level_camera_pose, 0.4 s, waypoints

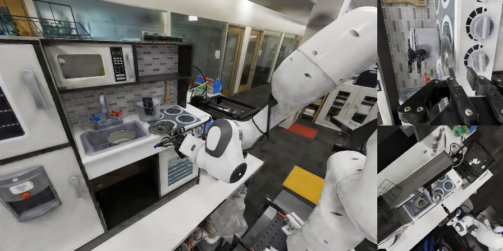R -55 381 579, -60 20 78, 11 98 -16, 26. Camera 910, 2 48 88, 100 -5 0
R486595395440520578511598484026

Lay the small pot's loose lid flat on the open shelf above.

R480596402439518578511598486026
